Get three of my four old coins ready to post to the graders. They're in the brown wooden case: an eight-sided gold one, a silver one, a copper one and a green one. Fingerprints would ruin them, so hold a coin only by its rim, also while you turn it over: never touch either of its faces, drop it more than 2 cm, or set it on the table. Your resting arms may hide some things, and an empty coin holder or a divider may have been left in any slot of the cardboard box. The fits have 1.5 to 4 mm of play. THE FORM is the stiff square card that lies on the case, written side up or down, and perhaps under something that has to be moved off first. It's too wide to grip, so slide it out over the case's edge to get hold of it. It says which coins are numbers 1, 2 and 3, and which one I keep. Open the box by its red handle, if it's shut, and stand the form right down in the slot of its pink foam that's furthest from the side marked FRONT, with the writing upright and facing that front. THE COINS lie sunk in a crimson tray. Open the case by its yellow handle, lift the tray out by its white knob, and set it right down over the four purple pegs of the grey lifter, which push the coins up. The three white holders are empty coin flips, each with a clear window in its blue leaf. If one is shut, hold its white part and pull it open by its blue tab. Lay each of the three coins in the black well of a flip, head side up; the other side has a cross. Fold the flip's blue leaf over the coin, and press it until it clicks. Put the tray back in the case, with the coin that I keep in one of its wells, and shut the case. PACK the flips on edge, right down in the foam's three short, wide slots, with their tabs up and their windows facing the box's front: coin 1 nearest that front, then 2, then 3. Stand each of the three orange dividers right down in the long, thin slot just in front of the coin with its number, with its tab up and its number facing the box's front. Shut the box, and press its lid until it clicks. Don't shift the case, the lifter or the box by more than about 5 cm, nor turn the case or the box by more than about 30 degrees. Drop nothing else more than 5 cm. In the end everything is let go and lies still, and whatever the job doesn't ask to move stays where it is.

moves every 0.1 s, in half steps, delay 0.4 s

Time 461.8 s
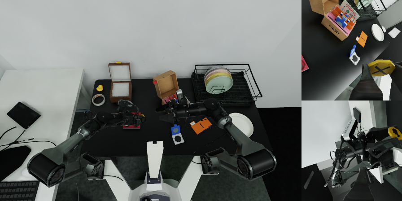C559 R505671334402521500520594472050 L490695340577557530562443446039

R496510504 L511450489523516488500
R498510504 L509450491523514488500
R498510504 L509450491521514490500
R498508502 L509452491519512490500
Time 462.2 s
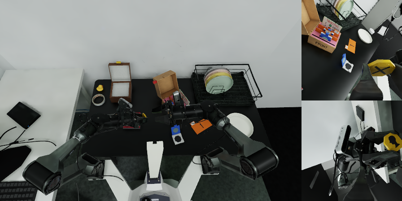C559 R502670333402520501519594471050 L493686336585545528550451428039

R500506500 L508460495515508491500
R500504500 L506464497513508493500
L506464497511508493500
L506464495513508493500
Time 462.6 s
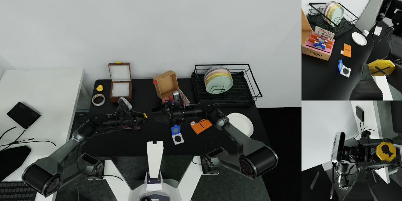C559 R502671334402520501519593470050 L494681334588539526543457421039

L506464495513508491500
L506462495513508491500
L504468498509506493500
L502474500508504495500
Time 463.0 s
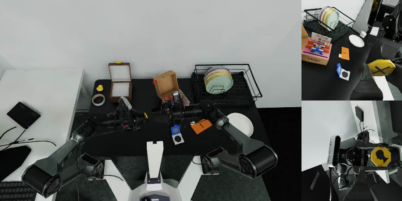C559 R502672334402520501519593469050 L495678333590536524539460417039

L500476502506502495500
L500478502504500496500
L502478502
L502480502
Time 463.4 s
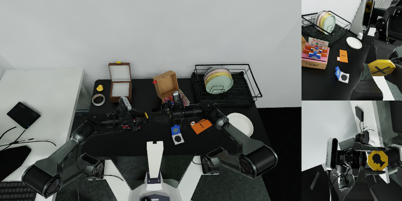C559 R502672334402520501519593469050 L496676333591533523535463414039

L500484502
L500490500
L500494500
hold
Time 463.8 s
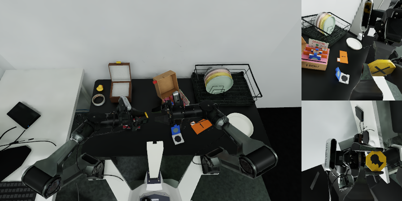C559 R502672334402520501519593469050 L496675333592532524535464414039

hold
hold
hold
R492500501
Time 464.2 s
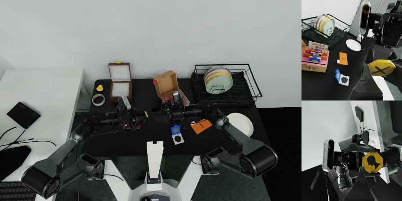C559 R502672334402520501519593469050 L496674333592531524534464413039

R482500502
R476502502
R476500504
R478496504
R482494506
R484494503
